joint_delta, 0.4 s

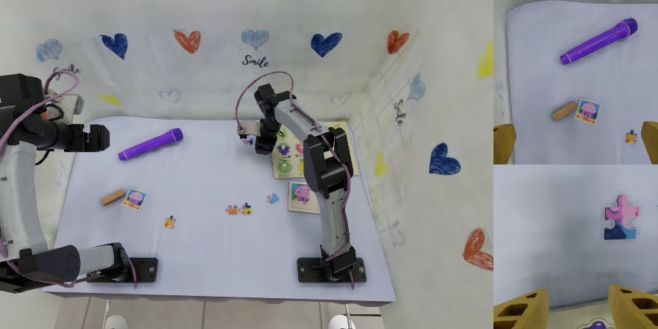R joints 23 128 106 -61 -10 -62, 414 -109 53, 3 20 -98, 100 -9 2, 43. L joints 12 76 97 -84 6 10, 268 352 308, 47 0 -89, 1 -100 1, 94. Camera -114 -46 907, 46 -1 -89, 0 -100 1

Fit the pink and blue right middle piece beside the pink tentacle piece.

R516648748383507527501
